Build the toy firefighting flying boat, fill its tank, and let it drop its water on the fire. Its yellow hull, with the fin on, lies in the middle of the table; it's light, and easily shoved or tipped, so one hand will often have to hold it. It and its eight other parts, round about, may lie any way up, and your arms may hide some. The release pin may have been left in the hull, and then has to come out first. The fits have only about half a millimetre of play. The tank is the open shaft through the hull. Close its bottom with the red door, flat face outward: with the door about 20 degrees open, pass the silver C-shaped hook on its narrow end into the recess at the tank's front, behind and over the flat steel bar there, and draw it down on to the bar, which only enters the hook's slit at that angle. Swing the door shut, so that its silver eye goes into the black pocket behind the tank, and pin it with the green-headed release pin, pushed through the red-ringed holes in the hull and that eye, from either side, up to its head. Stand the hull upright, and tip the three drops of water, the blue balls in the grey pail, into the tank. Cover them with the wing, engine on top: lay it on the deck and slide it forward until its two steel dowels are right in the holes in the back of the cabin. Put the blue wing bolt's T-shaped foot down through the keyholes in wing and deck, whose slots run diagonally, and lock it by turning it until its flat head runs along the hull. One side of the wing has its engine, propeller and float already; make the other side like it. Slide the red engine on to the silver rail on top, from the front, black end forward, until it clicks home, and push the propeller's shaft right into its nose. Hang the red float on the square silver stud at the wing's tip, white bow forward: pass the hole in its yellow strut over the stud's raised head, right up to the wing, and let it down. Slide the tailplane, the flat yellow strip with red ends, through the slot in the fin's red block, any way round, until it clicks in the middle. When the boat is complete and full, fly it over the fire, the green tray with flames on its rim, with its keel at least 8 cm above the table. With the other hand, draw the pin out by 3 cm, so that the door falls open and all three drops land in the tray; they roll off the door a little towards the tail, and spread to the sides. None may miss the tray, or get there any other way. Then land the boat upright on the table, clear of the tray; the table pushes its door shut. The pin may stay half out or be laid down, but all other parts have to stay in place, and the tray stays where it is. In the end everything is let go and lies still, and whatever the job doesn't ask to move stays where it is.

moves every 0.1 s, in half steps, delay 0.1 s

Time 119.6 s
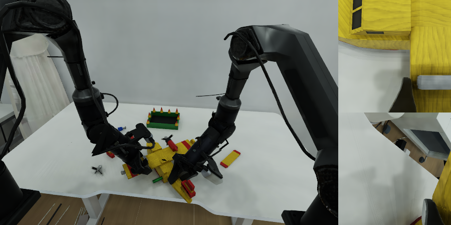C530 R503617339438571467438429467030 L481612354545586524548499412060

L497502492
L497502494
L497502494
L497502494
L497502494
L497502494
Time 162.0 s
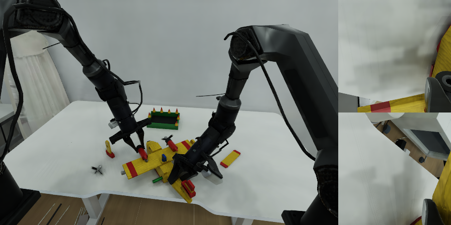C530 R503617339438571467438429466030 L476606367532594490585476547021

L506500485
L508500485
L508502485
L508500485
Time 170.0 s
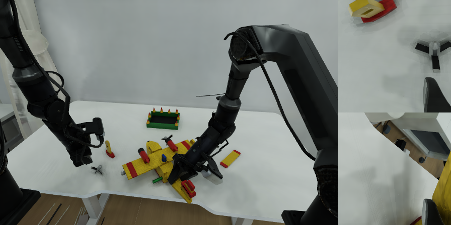C530 R503617339438571466438429466030 L434607356512597521535516408024

L492512489506522503500
L495510491504516503500
L495508491504516503500
L497506492502512502500
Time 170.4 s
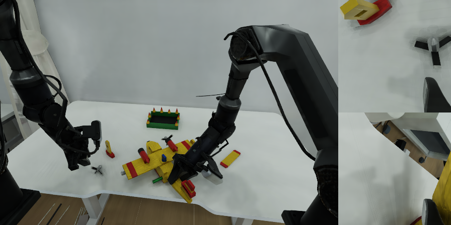C530 R503617339438571466438429466030 L433608355513596524525520405024

L497506494
L499506496
L499504496
L499504496
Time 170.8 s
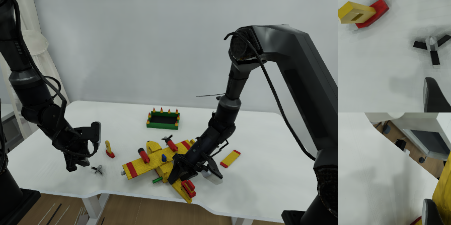C530 R503617339438571466438429466030 L433608355513596524523520405024

L499504496
L500504498
hold
hold
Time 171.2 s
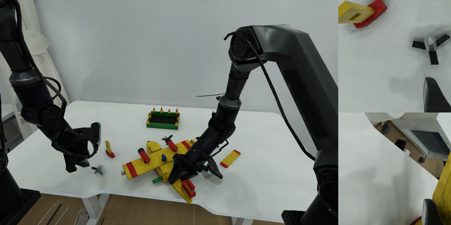C530 R503617339438571466438429466030 L433608355513596524523520405024

hold
hold
L501518504502498498500
L503532510
L504536514503500496500
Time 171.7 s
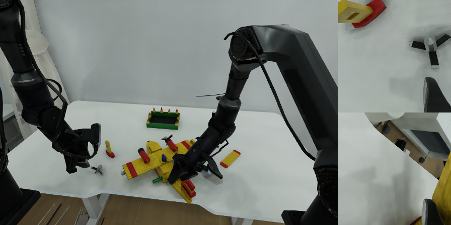C530 R503617339438571466438429466030 L433611354514596523523520405024

L504522514
L504518514
L506518513
L506518513
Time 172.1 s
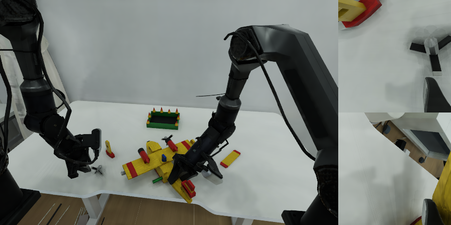C530 R503617339438571466438429466030 L433615354515596523524519405024

L506516515
L507514519
L507514519
L507516519
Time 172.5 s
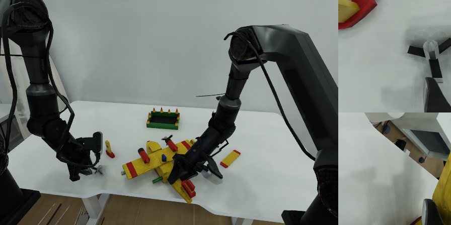C530 R503617339438571466438429466030 L433618355515596522524519405024

L506510515
L504504514
L504500514
L504500512
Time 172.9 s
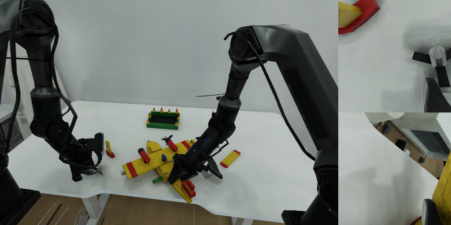C530 R503617339438571466438429466030 L434620356516596523524519405024

L504500512
L504500512
L503500510
L501500506
hold
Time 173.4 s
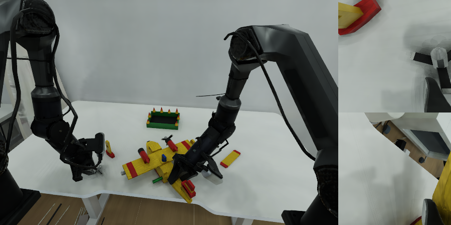C530 R503617339438571466438429466030 L434620356515596524524520405024

hold
hold
hold
hold
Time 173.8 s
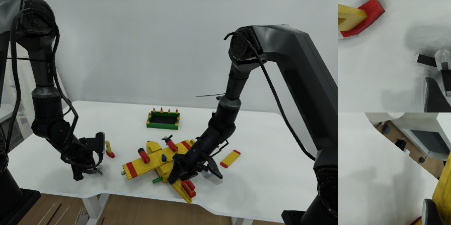C530 R503617339438571466438429466030 L434620357515596524523520405024

L500500500500500498476
L500500500500500498476
L500500500500500500490
L502500500500500500493
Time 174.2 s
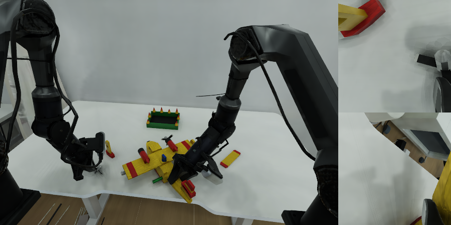C530 R503617339438571466438429466030 L434620357515596525524521405007

L500500500500500500493
L500500500500500500493
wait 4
L500492500
L500482498
L496468503498498502494
L494460503496494503494
L486458502493486505493
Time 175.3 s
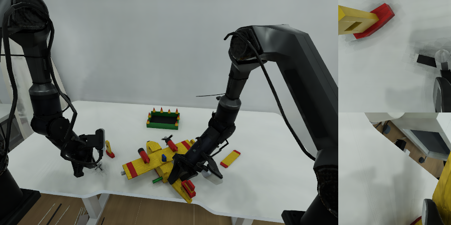C530 R503617339438571466438429466030 L434616359515595526524522406007

L482460502489478506493
L482466502484470504493
L486470504482466502493
L490484501480464501493
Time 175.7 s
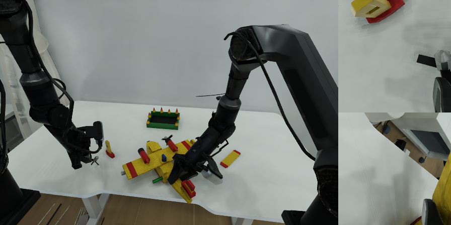C530 R503617339438571466438429466030 L432610359510597521534517408007

L496494499480462499493
L500500500479462497493
L504504499479462495493
L508508497479464495493
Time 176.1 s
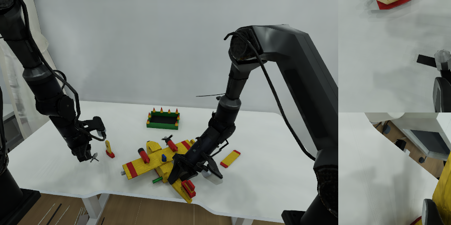C530 R503617339438571466438429466030 L432609361508599515551509415007

L511510494477464493493
L515508494477464493493
L518506496477464491493
L522504495476464489493
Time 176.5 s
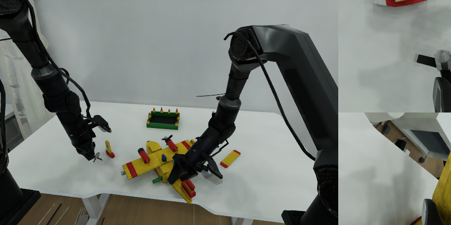C530 R503617339438571466438429466030 L434611362509599506566499425007

L526504495476466489493
L530502496476466487493
L534502498476466487493
L536500499476466485493
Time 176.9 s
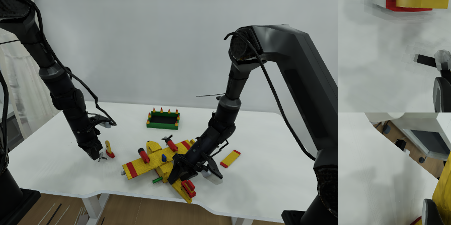C530 R503617339438571466438429466030 L438612363514599498578487439007

L538498499476466485493
L542494501478468483493
L545492502478468483493
L549490504477470481493
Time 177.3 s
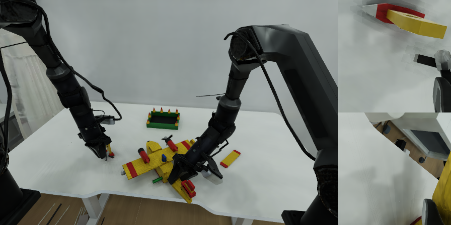C530 R503617339438571466438429466030 L444611365523597491586475455007

L549488506475470479493
L551486507477470477493
L554482509477470477493
L556480511477472477493
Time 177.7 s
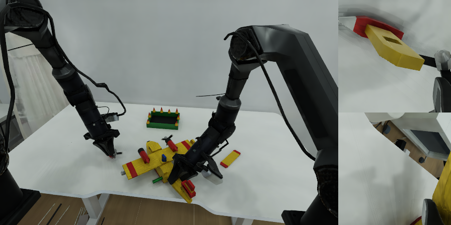C530 R503617339438571466438429466030 L451610367535593486589463472007

L558476515477472475493
L559474517479474475493
L557472517478476473493
L542478511483482480493
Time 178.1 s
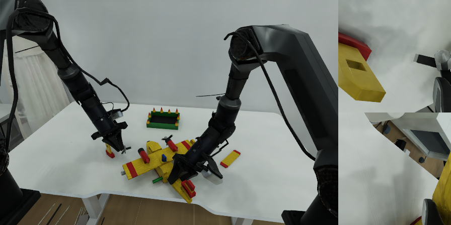C530 R503617339438571466438429466030 L460608371547586483586451489007

L539478505486486482493
L537478503488488483493
L537476503488488483493
L528480500490492485493
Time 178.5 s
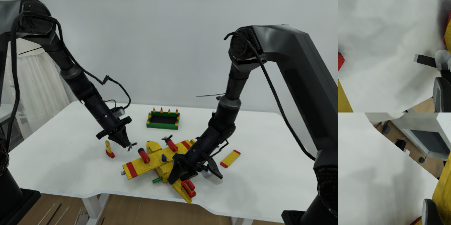C530 R503617339438571466438429466030 L464606373555582483583444499007

L525484493492494489493
L524486487493496491493
L524486483495498491493
L524488481495500491493
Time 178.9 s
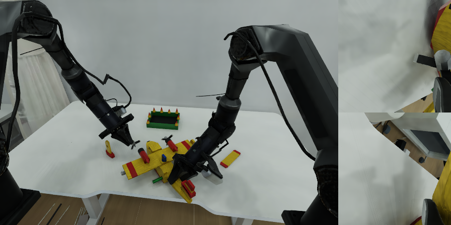C530 R503617339438571466438429466030 L467605373558580483581442503008

L521490475495500493493
L521490473495500495493
L515490476495502495493
L510490485
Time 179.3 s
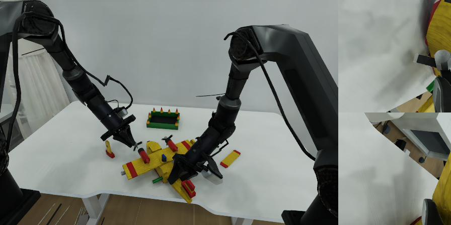C530 R503617339438571466438429466030 L469605371559579482580441505008

L509488491
L507488491
L507488491
L507488491
L507490493
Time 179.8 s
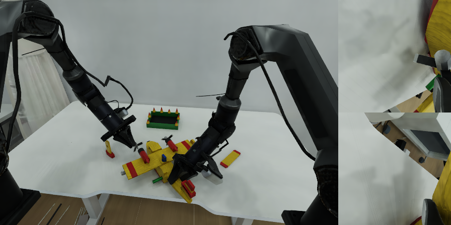C530 R503617339438571466438429466030 L469604371559578482580440504008

L507492493
L505496495
L501498496
hold
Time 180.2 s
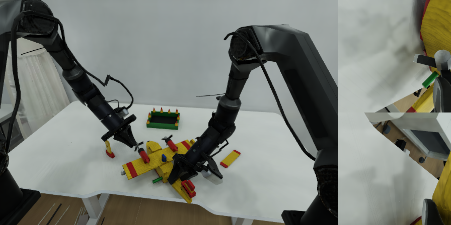C530 R503617339438571466438429466030 L470603370560577481579439504008

hold
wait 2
L504500497502498502493
L507498491502496502493
L509498489503494504493
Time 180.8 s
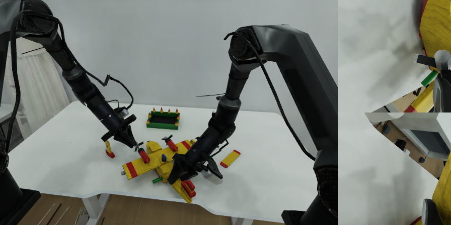C530 R503617339438571466438429466030 L470603368561577481579439505008

L505502493504494503493
L500504502504496503493
L497504506
L497504506
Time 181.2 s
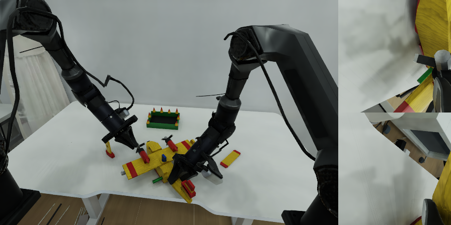C530 R503617339438571466438429466030 L472602367561577482579439506008

L497504506
L497506506
L497504504
L498502502
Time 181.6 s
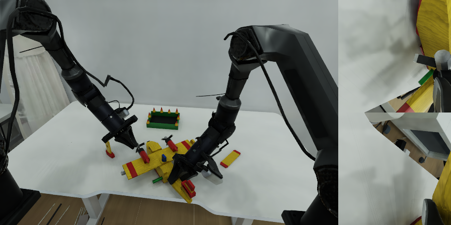C530 R503617339438571466438429466030 L471603368560578484580440505008

hold
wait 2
L502500498
L504502497
L504502497
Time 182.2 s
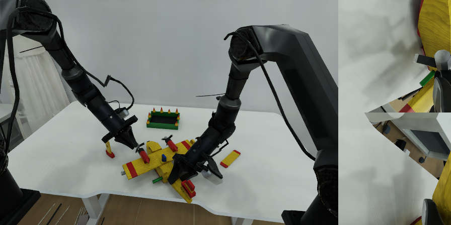C530 R503617339438571466438429466030 L471603367560578484580440505008

hold
L501500496
L501500494
L503500492
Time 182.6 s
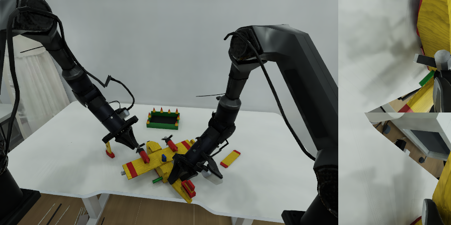C530 R503617339438571466438429466030 L472603367560578484580440505008

L505500493
L505500493
L503500494
L501500496
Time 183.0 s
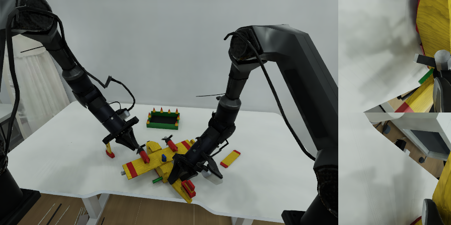C530 R503617339438571466438429466030 L472603366560578484580440505008

hold
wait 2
L501500496
L503500494498498500493
L505500491
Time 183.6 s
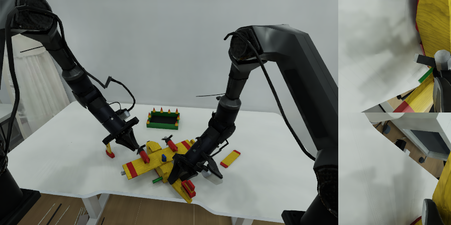C530 R503617339438571466438429466030 L473603365560578484580440505008

L507502489
L507502489
L506500487
L508500485
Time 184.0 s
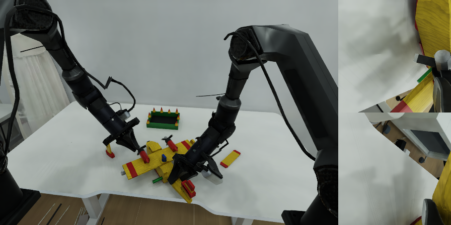C530 R503617339438571466438429466030 L473603364560579485580440507008

L508500483
L505500489
L505500489
L505500489
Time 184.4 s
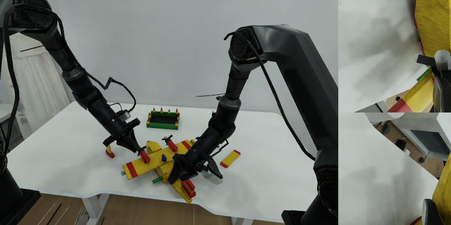C530 R503617339438571466438429466030 L474603363560579485580441507008

L505500489
L505500489
L505502489
L503500492
L503500492
L503500492
L503500492
L503500492
L503500494
L503500494
L503500494
L503500494
L503500494
L503500494
L503500496
L503500496
L501500496
L501500494
L503500496
L503500496
L501500496
L502500498496504499493
L500502500494508499493
L502500500498506500493
L504500497502504502493
L501500496504498501493
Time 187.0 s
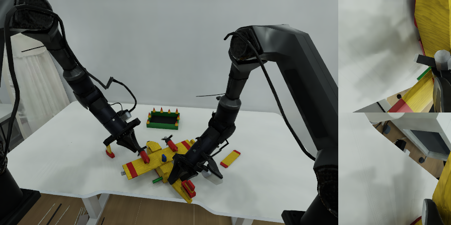C530 R503617339438571466438429466030 L474603364559579484580441506007

L501500496504494501493
L504500499500492498493
L504500501496494497493
L502500500493500495493
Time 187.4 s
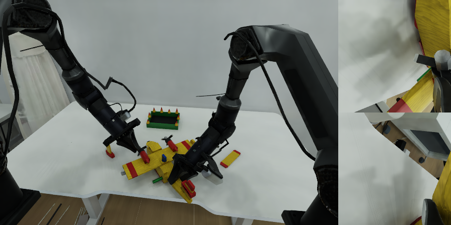C530 R503617338438571466438429466030 L474603363559579486580441507007

L502502498491504495493
L503500496496506497493
L505500495500510498493
L505500493502506500493
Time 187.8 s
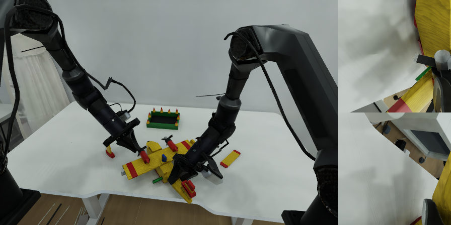C530 R503617338438571466438429466030 L474603363560578484580440508007

L505500491502502500493
L505500491
L505500493
L505500495
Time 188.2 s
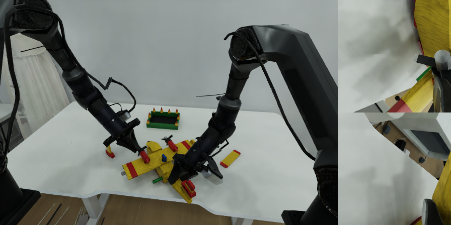C530 R503617338438571466438429466030 L474603363560579485580440507007

L505500495
L505500495
L505500495
L505500495
L505500495
L505498495
L505500495
L505500495
L505500495
L505500495
L502500500500500500493
L499500506502498502493
L499500506
L501500504
L499500504502498502514
L499500504502498502512
L499500504502498500509
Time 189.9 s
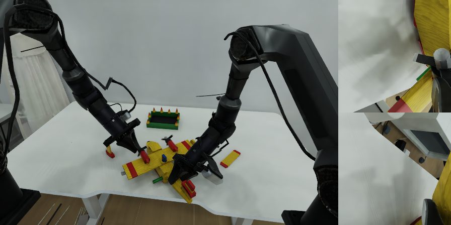C530 R503617338438571466438429466030 L475603360560578482580440506018

L493500521504494501500
L489500526506492501500
L491502523504494503500
L487494522504496501500
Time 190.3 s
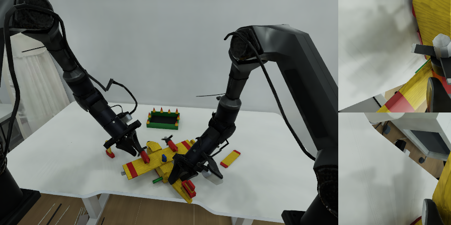C530 R503617338438571466438429466030 L475603361560578483580440507018

L482484518
L474468514
L467456512
L471458506
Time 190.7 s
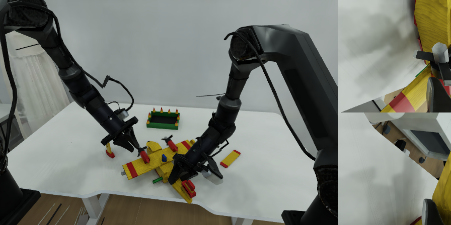C530 R503617338438571466438429466030 L471599364560579486580440508018

L478466501
L488480498
L495488495
L499494496
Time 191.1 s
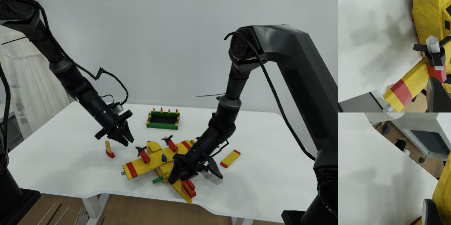C530 R503617338438571466438429466030 L468596365560579486580440508018

L499494496
L499494496
L499494496
L500496498
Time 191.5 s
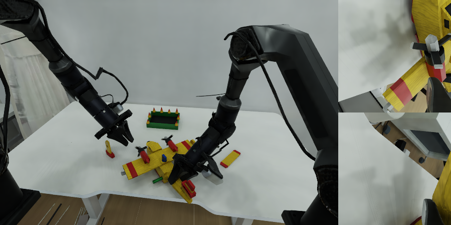C530 R503617338438571466438429466030 L468596365560578485580440508018

hold
hold
hold
hold
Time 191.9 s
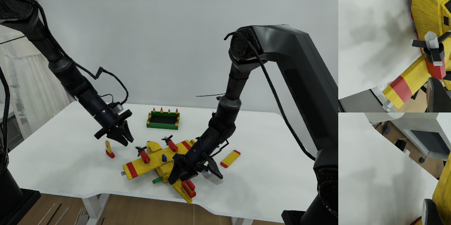C530 R503617338438571466438429466030 L468595364560578485580440507018

L496500503501496504500
L492502503499494506500
L485504508498486512500
L476508513498480518500
L470510520499476524500
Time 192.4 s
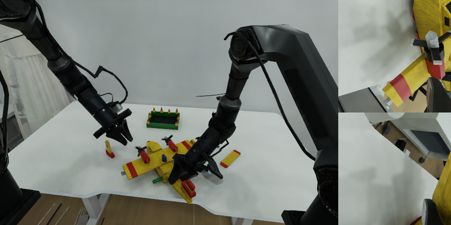C530 R503617338438571466438429466030 L467595365558581487582444513018

L466512519497474527500
L466512519497472527500
L467510523499470526500
L467508524499470526500
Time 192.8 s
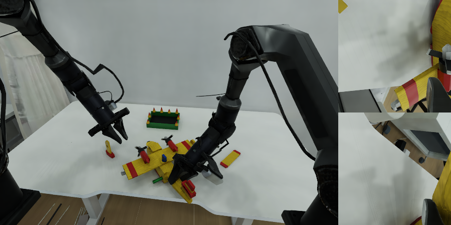C530 R503617338438571466438429466030 L461596368548588493586455526018

L467508524499472526500
L469508524501472526500
L471506526501474524500
L471504526503474524500
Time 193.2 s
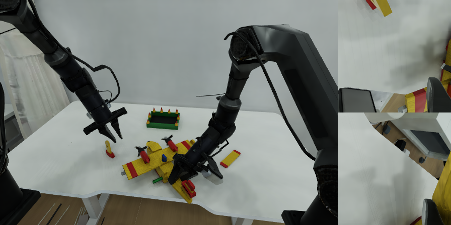C530 R503617338438571466438429466030 L456597370536593496586469540019

L473504528503474522500
L473504528503474522500
L473506526501474522500
L473506526501474522500
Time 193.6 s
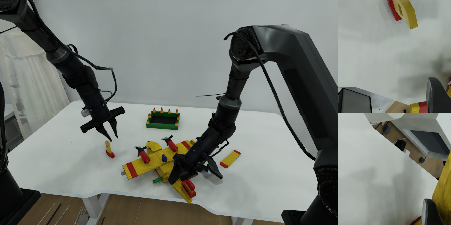C530 R503617338438571466438429466030 L451597373524597499583480553019

L475506523501476522500
L475508521501476522500
L478510519499478520500
L481510513498482516500
